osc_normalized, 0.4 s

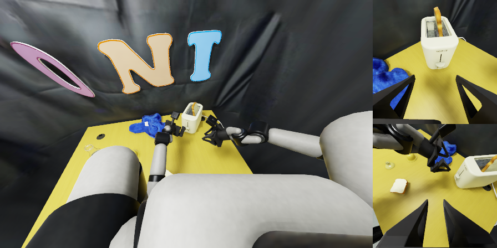R 405 -39 241, 36 68 -64, 89 -46 1, 32. L 552 115 163, 74 -40 -53, -48 -88 0, 89. Base. Camera 62 61 688, 70 0 -72, 1 -100 0

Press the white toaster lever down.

[0.000, 0.000, 0.000, 0.000, 0.000, 0.000, 0.26, -0.004, -0.016, 0.012, -0.006, 0.003, -0.007, -1.00, 0.000, 0.000, 0.000]
